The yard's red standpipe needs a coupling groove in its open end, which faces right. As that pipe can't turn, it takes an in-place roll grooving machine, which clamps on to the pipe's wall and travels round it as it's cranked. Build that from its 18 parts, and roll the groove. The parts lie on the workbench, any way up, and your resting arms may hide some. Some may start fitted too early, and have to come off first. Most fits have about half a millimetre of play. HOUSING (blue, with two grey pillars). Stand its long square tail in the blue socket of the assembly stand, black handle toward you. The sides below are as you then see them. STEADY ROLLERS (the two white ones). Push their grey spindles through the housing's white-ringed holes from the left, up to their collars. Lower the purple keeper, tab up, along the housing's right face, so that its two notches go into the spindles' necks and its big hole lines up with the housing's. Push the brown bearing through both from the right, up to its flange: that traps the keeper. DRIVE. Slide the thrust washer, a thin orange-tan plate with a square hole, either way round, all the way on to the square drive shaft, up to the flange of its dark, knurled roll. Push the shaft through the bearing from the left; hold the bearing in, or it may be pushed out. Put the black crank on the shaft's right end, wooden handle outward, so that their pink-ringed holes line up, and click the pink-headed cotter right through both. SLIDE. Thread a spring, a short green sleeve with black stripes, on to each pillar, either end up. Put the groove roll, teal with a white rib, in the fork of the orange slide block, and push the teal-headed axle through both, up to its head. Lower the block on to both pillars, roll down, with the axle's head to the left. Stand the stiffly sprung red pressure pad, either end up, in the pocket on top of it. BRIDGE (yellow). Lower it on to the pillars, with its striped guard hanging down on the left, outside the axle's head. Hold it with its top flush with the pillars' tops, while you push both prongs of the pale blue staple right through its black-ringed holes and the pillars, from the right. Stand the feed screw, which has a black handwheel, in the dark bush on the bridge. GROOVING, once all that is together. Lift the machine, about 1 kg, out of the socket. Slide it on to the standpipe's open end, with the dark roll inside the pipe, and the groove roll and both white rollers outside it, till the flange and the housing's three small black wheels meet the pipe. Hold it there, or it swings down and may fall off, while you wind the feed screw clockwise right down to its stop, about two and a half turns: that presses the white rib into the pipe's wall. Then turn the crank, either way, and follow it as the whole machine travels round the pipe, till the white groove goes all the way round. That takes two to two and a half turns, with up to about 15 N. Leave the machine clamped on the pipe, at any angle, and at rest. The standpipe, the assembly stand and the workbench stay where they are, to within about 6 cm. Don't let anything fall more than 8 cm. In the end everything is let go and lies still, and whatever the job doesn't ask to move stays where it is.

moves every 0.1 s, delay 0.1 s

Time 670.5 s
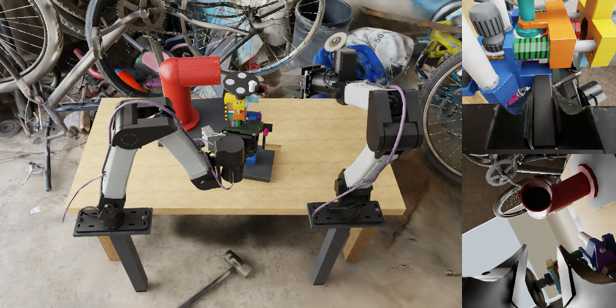C548 R543681490429527566502593464038 L520686451516499599501400499018

R503473526540490503500 L488429526502487500490
R504480525537491501500 L491432527501487503490
R504486523534491500500 L495435527500488507490
R504490520528492500500 L501436527500490509490
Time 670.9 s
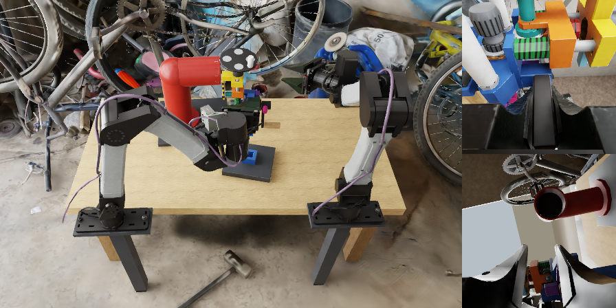C548 R544682498425512565501599483038 L520673459507498600503400497018

R504492518524494499500 L504435526500491509490
R503489515519496499500 L505434525500492509490
R503489512514497499500 L507436525500493510490
R502487508512498499500 L508443525500494512490
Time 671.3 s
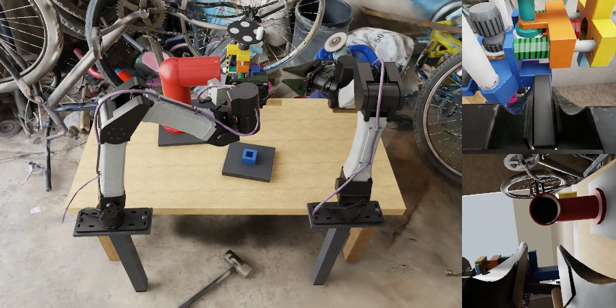C548 R545687502423506563501600492038 L524653469500496600509401496018

R502486507510498499500 L510453525499494514490
R502486506510498499500 L511461526499496516490
R501486506510499500500 L512464527499497517490
R502487506509499500500 L509460531501499515490
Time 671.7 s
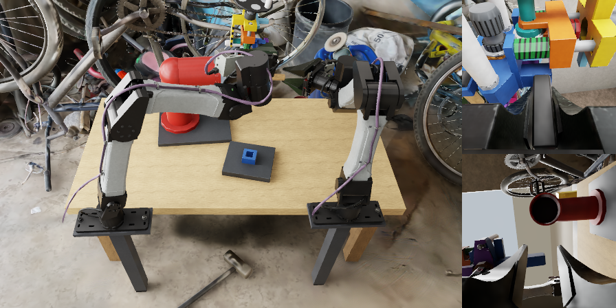C548 R545686502422505563501600493038 L527643477495496600518402497018

R502487506509499500500 L507452535505501512490
R501488505507499500500 L502454538510503508490
R501491503505500500500 L499459539514503506490
R500496500 L495472534516504504490
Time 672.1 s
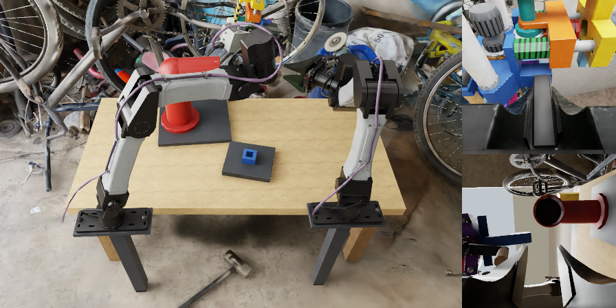C548 R546683504422501562501600500038 L529637491495491599528404492018

L493478528517504501490
L493486517516505496490
L493495509515506493490
L499510504511505488490
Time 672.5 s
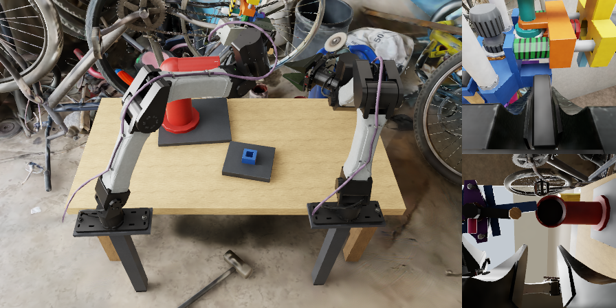C548 R546683504422500562501600501038 L524643502494482598532406485018

L504521502508505484490
L510527497505506481490
L511529493504506478490
L510525490503504476490
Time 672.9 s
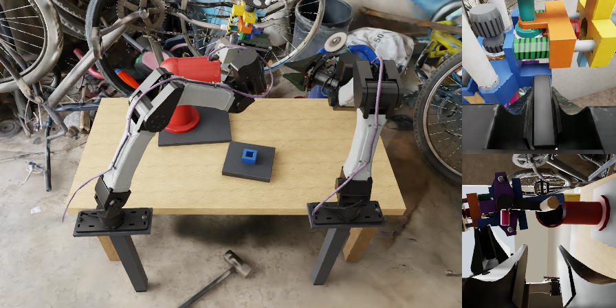C548 R546683504422500562501600501038 L525661505494484598526405486018

L507519490503503475490
L504507488504502478490
L502498486504502481490
L498485488505502485490
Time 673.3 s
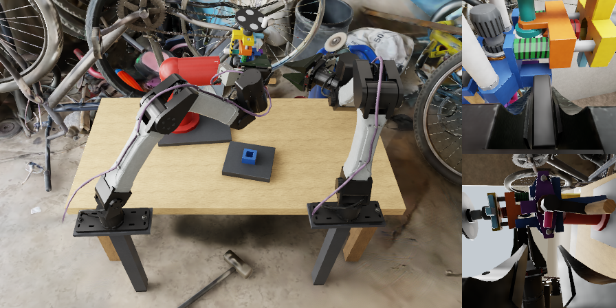C548 R546683504422500562501600501038 L526677504492488599517402489018

L494476491505502488490
L495472493505501489490
L496469494505501489490
L498465494506501489490
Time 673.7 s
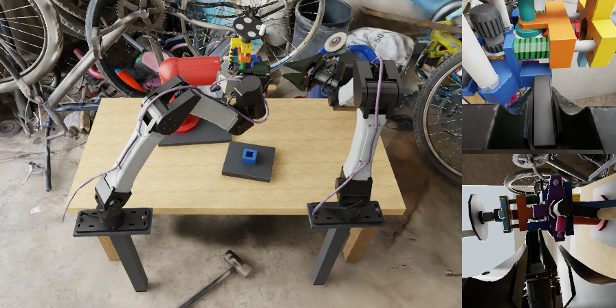C548 R546683504422500562501600501038 L526680503493489599516402490018

L498464494506501489490
L499464494506501489490
L499464493506501489490
L498466495506501490490
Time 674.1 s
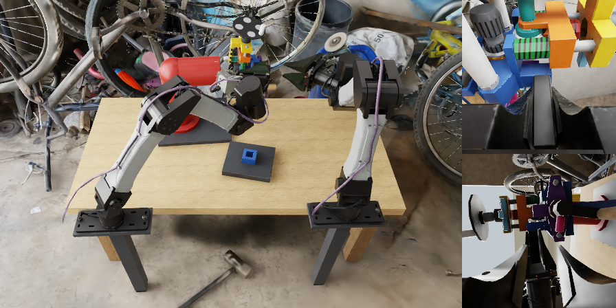C548 R546683504422500562501600501038 L525679503492488599514402489018

L498468495505501492490
L498471496504501493490
L499474496503501495490
L499476497503501495490
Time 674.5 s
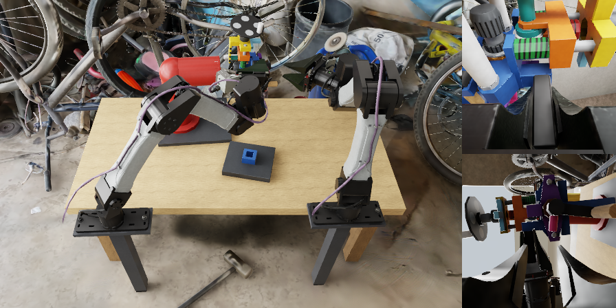C548 R546683503422500562501600501038 L525676503492486599510401487018

L500481497502501497490
L501489498
L503497499
L504503500
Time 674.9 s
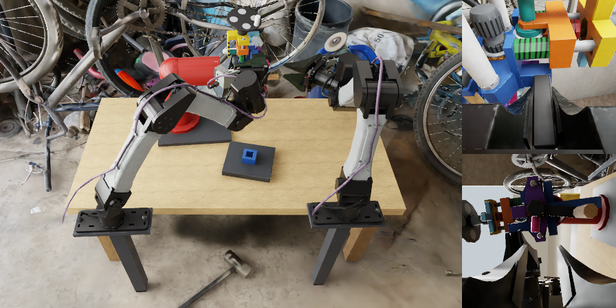C548 R546683503422501562501600500038 L524670502492484598506401485018

L503504501
L503504502
L502504502
L502505502
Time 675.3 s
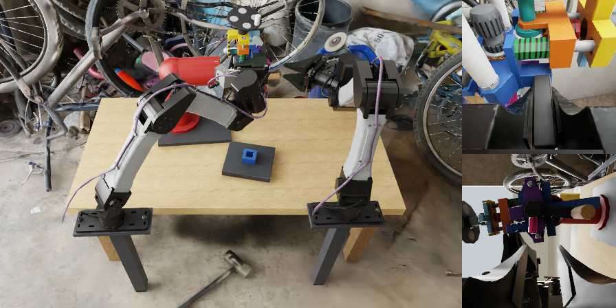C548 R546683503422501562501600500038 L525669502492484598505401484018

L502507502
L502507501
L502507501
L502507501
L500509501
L497511501
L494513501498500502490
L492516501497501503490
L490517501497501503490
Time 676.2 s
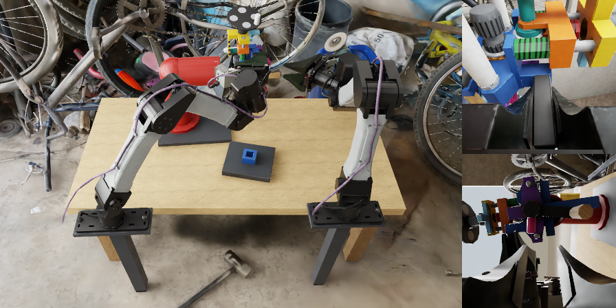C548 R546683503422501562501600500038 L525669502492484598504401484018

L489519499496501504490
L490514500497500504490
L491508500498500504490
L491502500
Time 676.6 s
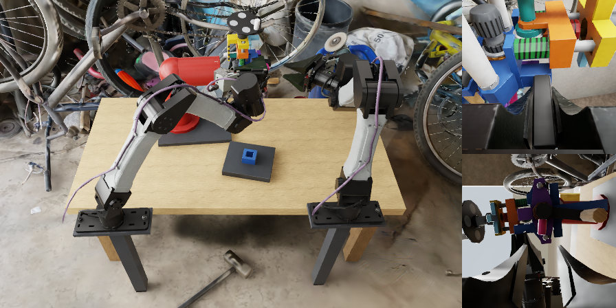C548 R546683503422501562501600500038 L524674501493486599506401487018

L491502500
L491502500
L490502500
L491500500
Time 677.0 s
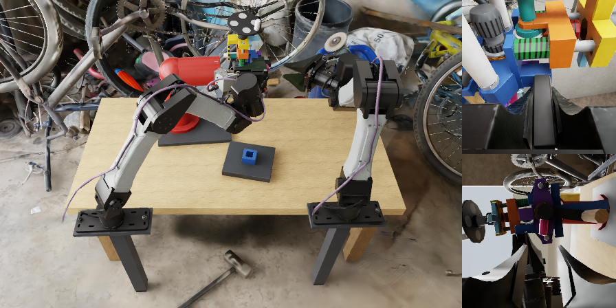C548 R546683503422501562501600500038 L524675501494487599508401487018

L493497501
L496495500
L499496499
hold
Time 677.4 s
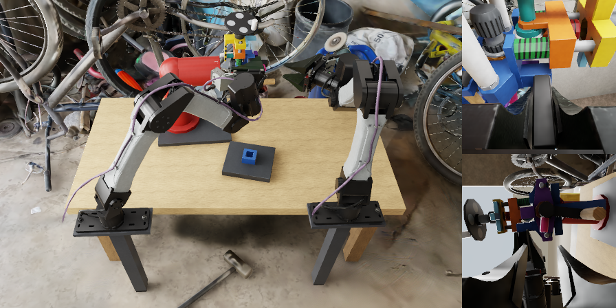C548 R546683503422501562501600500038 L522673502493487599507401487018

L501502499
L502504499
L502503499
L502503499
L501503500
L501503500
L500503500
L501502500
L500503500
L500502500
L500502501
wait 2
L499500500
L498499500500500499490
L496498500
L495495500
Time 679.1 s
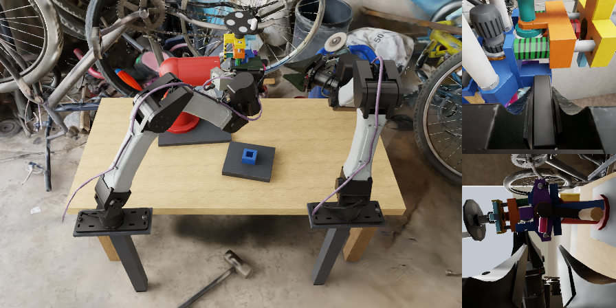C548 R546683503422501562501600500038 L521674502493487599508401488018

L496494500
L497491500501500497490
L497490500501500497490
L497490500501500496490
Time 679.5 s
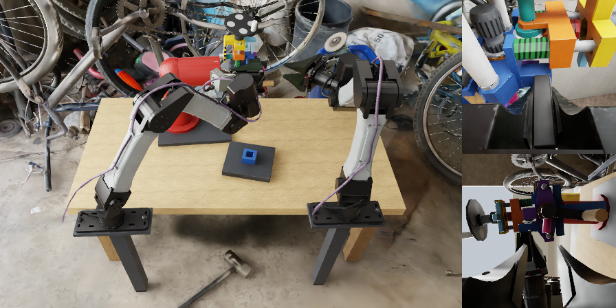C548 R546683503422501562501600500038 L521675501493487599509401488018

L497490501501500497490
L497490500501500497490
L497490500501500497490
L497490500501500497490
L498493501
L498497501
L499502502
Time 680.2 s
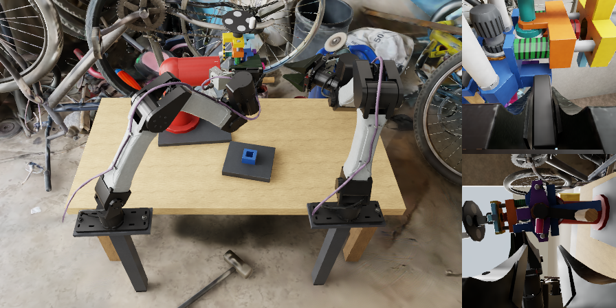C548 R546683503422501562501600500038 L520672501493486599506401487018

L500504501
L501504501
L502504500
L502503500
L502504500
L502503500
L502503500
L501503500
L501502500
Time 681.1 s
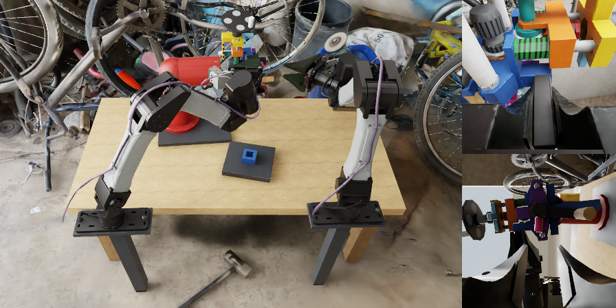C548 R546683503422501562501600500038 L520672502493487599506401487018

L501502500
L499502500
L496502500
L493503500
L490503500
L487500500
L484494500500498498490
L482490500500497497490
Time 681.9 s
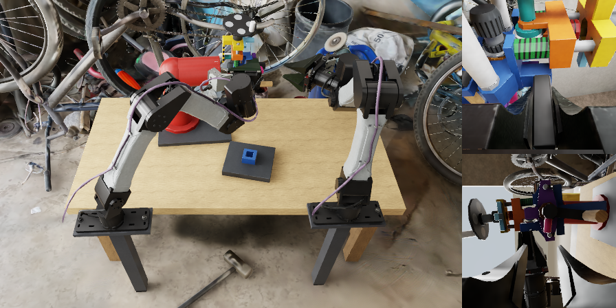C548 R546683503422501562501600500038 L520676501497488599509401488018

L480490501500496497490
L481491502500495497490
L482493503500494498490
L483493504500493498490
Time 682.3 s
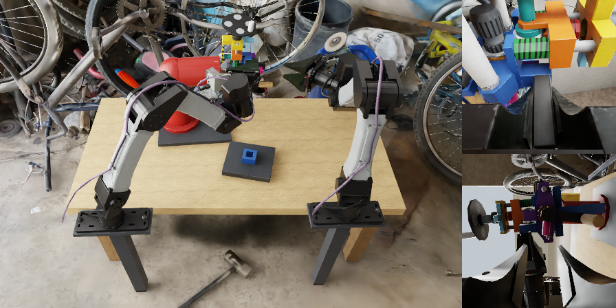C548 R546683503422501562501600500038 L519675500499488599508401489018

L483492504500493498490
L483492504500493497490
L483492504500493497490
L483492503501493497490
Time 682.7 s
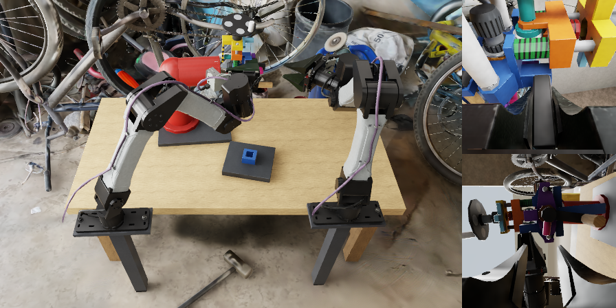C548 R546683503422501562501600500038 L519675500499489599508401489018

L484494503500493498490
L486496504500494499490
L487497504500494499490
L492499502500497499490
